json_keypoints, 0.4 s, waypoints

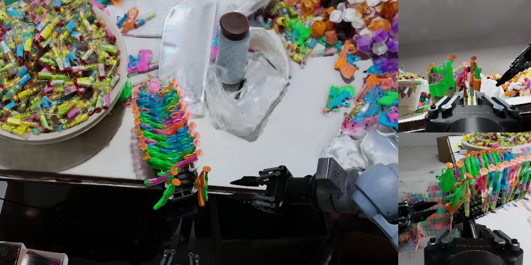R 521 -8 59, 15 83 -53, 98 -18 0, 25. L 449 78 41, 94 -9 33, -4 -99 -14, 22. Camera 112 24 1093, 46 4 -89, 9 -100 0
{"right": {"points": [502.9, -107.7, 123.0, 498.7, -3.6, 59.3, 543.5, -11.6, 59.4]}, "left": {"points": [336.4, 88.5, 0.4, 448.0, 57.0, 37.6, 449.9, 98.4, 43.6]}}

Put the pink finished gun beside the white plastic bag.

{"right": {"points": [499.9, -111.2, 126.2, 495.6, -6.9, 62.9, 539.8, -14.7, 62.9]}, "left": {"points": [338.3, 94.8, 31.6, 449.3, 61.4, 69.4, 451.7, 103.2, 75.6]}}
